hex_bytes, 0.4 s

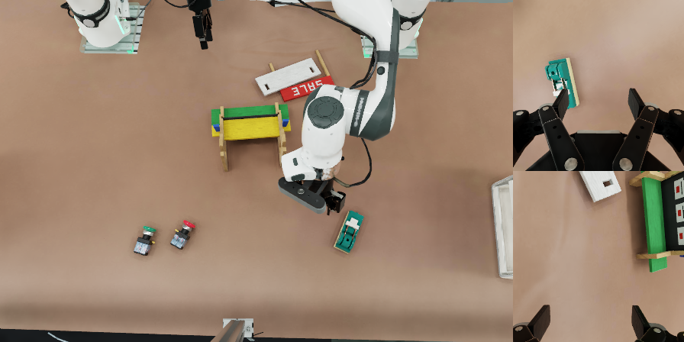R -167 928 775, 11 82 -57, -7 -56 -82, 89. L 162 904 223, 11 95 -29, -78 27 57, 77. Camera 1033, 0 94 34, 100 0 0

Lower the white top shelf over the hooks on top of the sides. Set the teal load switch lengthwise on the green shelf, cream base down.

91F7B58428E07C569500175560E92D6E372F712230
